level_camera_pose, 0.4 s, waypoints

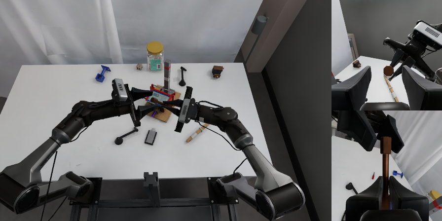R 7 623 382, -90 23 38, 27 -40 88, 9. L -44 578 374, 93 15 33, 33 0 -94, 52. Camera 951, 1 87 50, 100 -1 0
R502656345410523538527460588009 L489645344593515533533500406052

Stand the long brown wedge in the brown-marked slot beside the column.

R502654346411521540529460587000
